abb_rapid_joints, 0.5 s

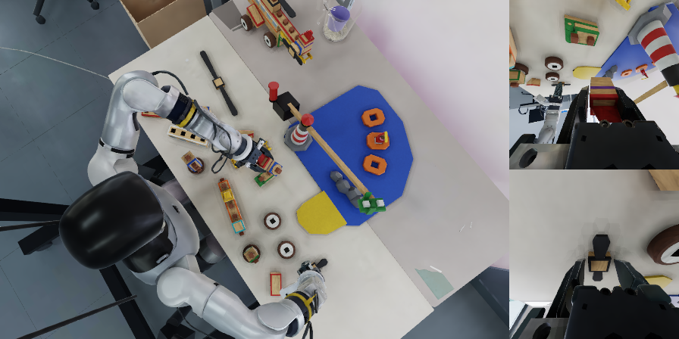R joints 82 -129 -36 15 -62 -26 -11, 222 -341 16, 25 -1 -97, 7 100 1, 43. L joints -126 45 -123 -16 76 -12 0, 299 -28 144, 34 -57 -75, 93 30 19, 31. Camera 177 -135 900, 11 15 -98, 78 -63 0
T_ROB_R: MoveAbsJ [82.5,-128.9,-35.8,14.6,-61.7,-26.1,-11.5], vmax, fine, tool0;
T_ROB_R: g_MoveTo 42.6;
T_ROB_L: MoveAbsJ [-126.2,45.3,-123.1,-15.9,75.8,-11.6,0.4], vmax, fine, tool0;
T_ROB_L: g_MoveTo 31.2;

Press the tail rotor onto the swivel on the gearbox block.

T_ROB_R: MoveAbsJ [88.4,-128.4,-44.6,16.2,-63.2,-27.6,-9.4], vmax, fine, tool0;
T_ROB_R: g_MoveTo 43.6;
T_ROB_L: g_MoveTo 0.0;
